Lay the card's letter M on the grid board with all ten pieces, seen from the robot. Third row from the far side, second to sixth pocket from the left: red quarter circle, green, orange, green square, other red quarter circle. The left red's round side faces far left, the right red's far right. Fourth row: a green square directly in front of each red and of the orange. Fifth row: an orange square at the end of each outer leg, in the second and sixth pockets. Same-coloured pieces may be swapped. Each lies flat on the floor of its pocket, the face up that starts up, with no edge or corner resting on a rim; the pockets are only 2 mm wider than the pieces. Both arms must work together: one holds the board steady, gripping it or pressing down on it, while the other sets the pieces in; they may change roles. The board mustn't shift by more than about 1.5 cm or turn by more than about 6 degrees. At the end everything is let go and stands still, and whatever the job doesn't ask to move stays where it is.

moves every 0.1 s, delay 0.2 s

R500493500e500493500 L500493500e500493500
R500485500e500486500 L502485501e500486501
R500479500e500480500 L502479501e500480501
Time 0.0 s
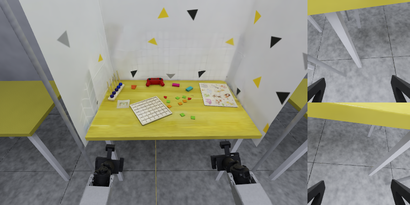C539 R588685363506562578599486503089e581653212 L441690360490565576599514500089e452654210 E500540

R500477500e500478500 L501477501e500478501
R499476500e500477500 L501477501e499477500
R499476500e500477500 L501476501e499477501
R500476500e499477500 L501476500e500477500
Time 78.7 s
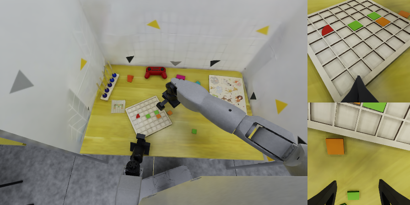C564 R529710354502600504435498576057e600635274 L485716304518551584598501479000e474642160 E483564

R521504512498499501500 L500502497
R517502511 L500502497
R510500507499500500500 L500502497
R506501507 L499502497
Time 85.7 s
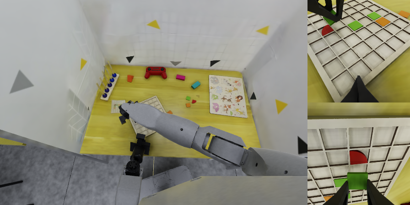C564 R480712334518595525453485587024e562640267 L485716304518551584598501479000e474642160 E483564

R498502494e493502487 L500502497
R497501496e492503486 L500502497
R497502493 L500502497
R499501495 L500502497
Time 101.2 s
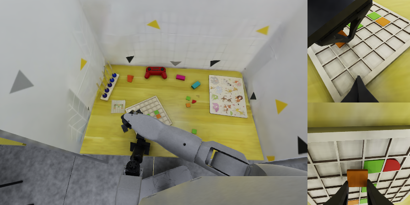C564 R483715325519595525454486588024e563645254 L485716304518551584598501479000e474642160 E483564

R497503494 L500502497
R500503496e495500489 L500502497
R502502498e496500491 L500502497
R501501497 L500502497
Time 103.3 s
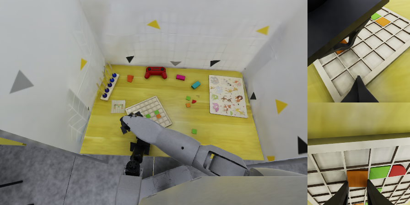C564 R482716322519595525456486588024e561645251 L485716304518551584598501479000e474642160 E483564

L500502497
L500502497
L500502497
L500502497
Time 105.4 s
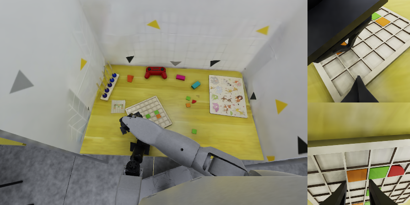C564 R482716322519595526455485588030e561646249 L485716304518551584598501479000e474642160 E483564

R511488499 L500502497
R524487499499504503528e518503485 L500502497
R537491499498509505528e523504477 L500502497
R530497496498508503515 L500502497
R529499493498506502500 L500502497
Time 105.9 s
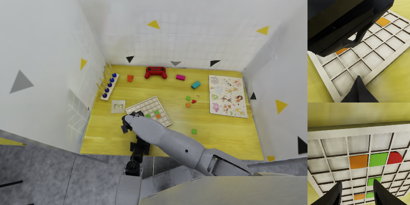C564 R488710322515596524462484591056e566646246 L485716304518551584598501479000e474642160 E483564

R532498494497507503500 L500502497
R536494497498508505500e519501476 L500502497
R542498498498508503500e518501474 L500502497
R540501492497508503500 L500502497
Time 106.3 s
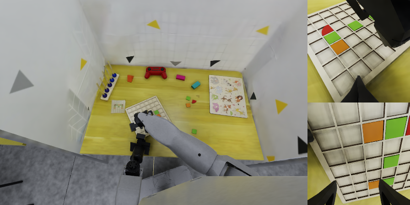C564 R499709321513597519472485595057e574648239 L485716304518551584598501479000e474642160 E483564

R535500490497507503500 L500502497
R536499494498508503500 L500502497
R540499497498509503500e514498478 L500502497
R539500496498508503500e511498477 L500502497
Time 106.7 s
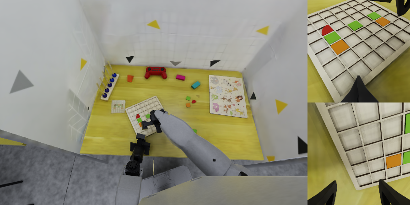C564 R514710318510599513483489598057e581648231 L485716304518551584598501479000e474642160 E483564

R535501493497508504500 L499502497
R532502489496508504500 L500502497
R534501493497508503500 L500502497
R538502496498508502500 L500502497
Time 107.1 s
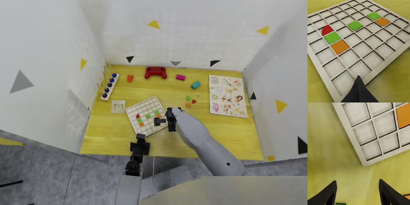C564 R529710317506599509496492600057e587647224 L485716304518551584598501479000e474642160 E483564

R539503495497508502500 L500502497
R537503494497508502500e508496484 L500502497
R522502496498504501500e501497488 L500502497
R515503495498505502500 L500502497
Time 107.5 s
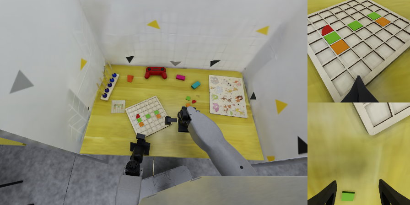C564 R544711317504600505508495600057e591647219 L485716304518551584598501479000e474642160 E483564

R511505493497505503500 L500502497
R516505495497506503500 L500502497
R517503497499505501500 L500502497
R511502497499503501500 L500502497
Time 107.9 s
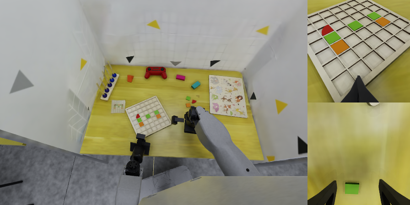C564 R550712315501600501515499599057e592646215 L485716304518551584598501479000e474642160 E483564

R507504495 L500502497
R505504496499501500500 L500502497
R506504497 L500502497
R507504496500502500500 L500502497
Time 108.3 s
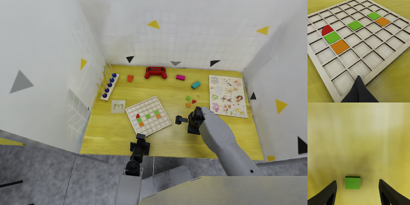C564 R553713314500600500518500598057e592646214 L485716304518551584598501479000e474642160 E483564

R505502498e495499494 L500502497
R505502497 L500502497
R502503496 L500502497
R502503497 L500502497
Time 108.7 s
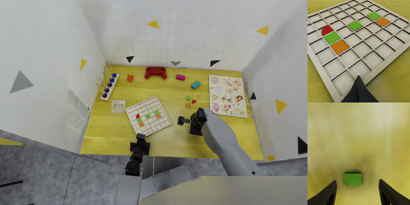C564 R557715313500600500520500598057e593645212 L485716304518551584598501479000e474642160 E483564

R501502497 L500502497
L500502497
L500502497
L500502497
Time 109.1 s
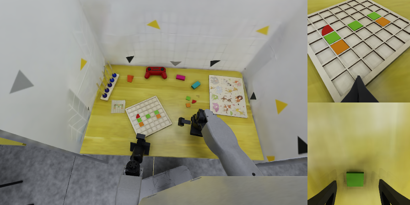C564 R557716312501600500519500598057e592645211 L485716304518551584598501479000e474642160 E483564

L500502497
L500502497
L500502497
L500502497
L500502497
L500502497
L500502497
L500502497
L500502497
R501500498500500500485 L500502497
R503502496500501500485 L500502497
R504504495499501500492 L500502497
R504505494 L500502497
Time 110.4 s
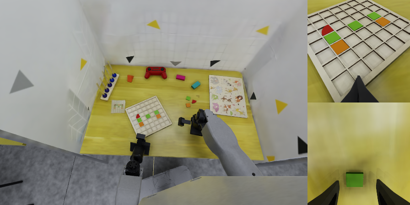C564 R557716312500600501520499598041e592645211 L485716304518551584598501479000e474642160 E483564

R503505496 L500502497
R503504498 L500502497
R503504498 L500502497
R503504499 L500502497
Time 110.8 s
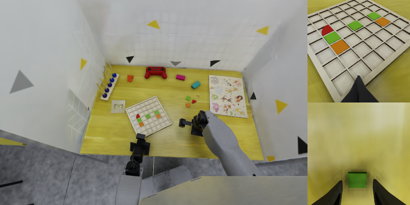C564 R559719311500600500520500598041e592645210 L485716304518551584598501479000e474642160 E483564

R502503499 L500502497
R501501499 L500502497
R500500499500500500481 L500502497
R501500499500500500481 L500502497
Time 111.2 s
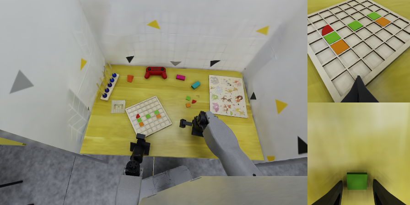C564 R560720311500600500520500598041e592645210 L485716304518551584598501479000e474642160 E483564

R501500501501500499490 L500502497
R501500502 L500502497
R501500502 L500502497
R502500502 L500502497
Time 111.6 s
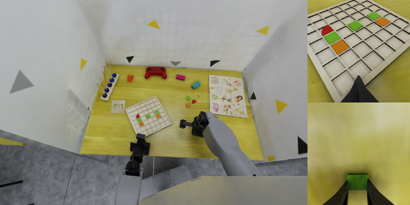C564 R559720310499600498520502598024e592645210 L485716304518551584598501479000e474642160 E483564

R498493504 L500502497
R494485505 L500502497
R483481508501495498500 L500502497
R471479509499490496500 L500502497
R475484510500491497500 L500502497
R478487515501494497500 L500502497
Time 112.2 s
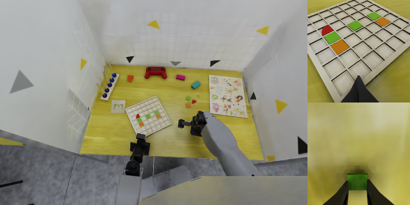C564 R553716310503600498514501599024e592645212 L485716304518551584598501479000e474642160 E483564

R477489515500494496500 L500502497
R466490512498491496500 L500502497
R474491509499494498500 L500502497
R475491514500495498500 L500502497
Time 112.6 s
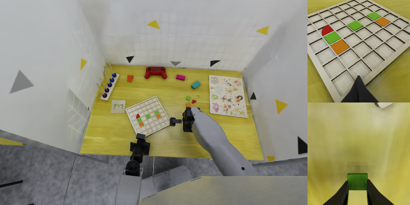C564 R543713315509600499503501600024e589647220 L485716304518551584598501479000e474642160 E483564

R472493513499494497500 L500502497
R463495511498492497500 L500502497
R472493508498494498500 L500502497
R474492512499494498500 L500502497
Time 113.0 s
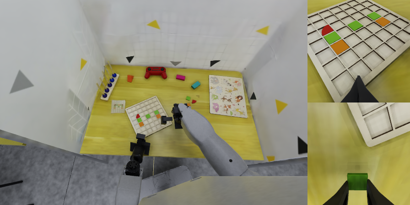C564 R533712319513599500495501600024e584648228 L485716304518551584598501479000e474642160 E483564

R471494513499493497500 L500502497
R465497512498492496500 L500502497
R473494510498495498500 L500502497
R472494511498494498500 L500502497
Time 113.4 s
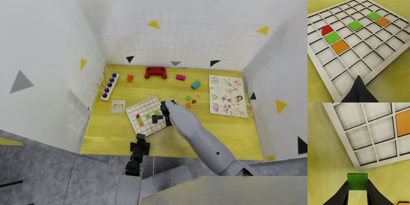C564 R522712323518598500485503599024e577648237 L485716304518551584598501479000e474642160 E483564

R470495512498493496500 L500502497
R465499511498492495500 L500502497
R472495509499495498500 L500502497
R472494510498495499500 L500502497
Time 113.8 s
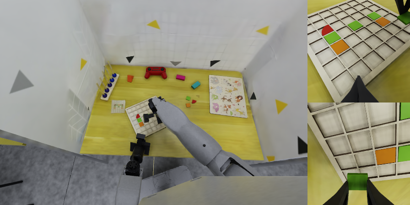C564 R511712327523597499476506597024e568647245 L485716304518551584598501479000e474642160 E483564

R470497512498493497500 L500502497
R467501511497492495500 L500502497
R473496509498494497500 L500502497
R474495508498494498500 L500502497
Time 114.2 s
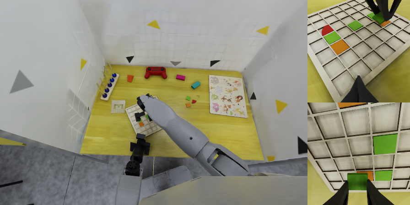C564 R500713331527596499468510594024e559644252 L485716304518551584598501479000e474642160 E483564

R479498508498494497500 L500502497
R483502505497494496500e488489522 L500502497
R485499506498495497500e492490521 L500502497
R490497507499497498500 L500502497
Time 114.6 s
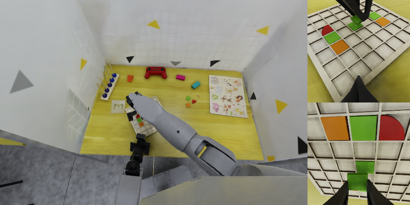C564 R491713333530596499460514591024e551641259 L485716304518551584598501479000e474642160 E483564

R494498508 L500502497
R495500503 L500502497
R495501501499499499500 L500502497
R492500500e498494511 L500502497
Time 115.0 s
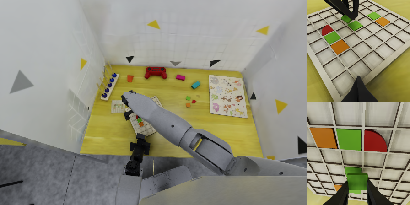C564 R488713337531595500458514590024e548639264 L485716304518551584598501479000e474642160 E483564

R492500500e500494512 L500502497
R495499504 L500502497
R500497507 L500502497
R500497502 L500502497
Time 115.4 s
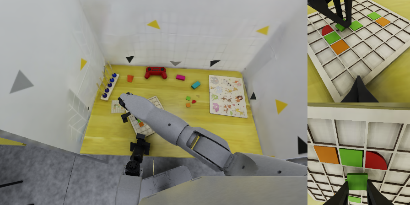C564 R484715335531595499456515588024e546637266 L485716304518551584598501479000e474642160 E483564

R501498499 L500502497
R501498499 L500502497
R501498499 L499502497
R501498499 L500502497
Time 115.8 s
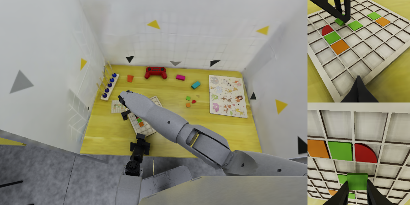C564 R484715337531595500457515589024e545637267 L485716304518551584598501479000e474642160 E483564

R501498499 L500502497
L500502497
L500502497
L500502497
L500502497
L500502497
L500502497
L500502497
R497500501 L500502497
R495502502 L500502497
R495502501 L500502497
R493500502 L500502497
R492500503e498493511 L499502497
R493499503e501494512 L500502497
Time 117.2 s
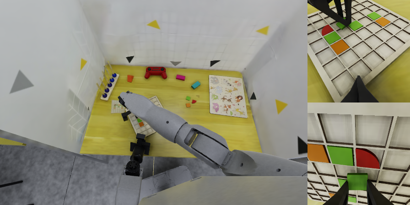C564 R483716336532595499457516589024e544636268 L485716304518551584598501479000e474642160 E483564

R498497505 L500502497
R501498504 L500502497
R502499502 L500501497
L500502497
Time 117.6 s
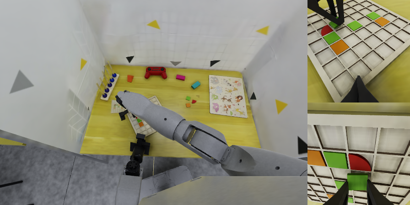C564 R480715338532595499457515589024e543635271 L484716304518551584598501479000e474642160 E483564

L500502497
L500502497
L500502497
L500502497
L500502497
L500502497
L500502497
L500502497
L500502497
R499500500 L500502497
R499501500 L500502497
R498500499 L500502497
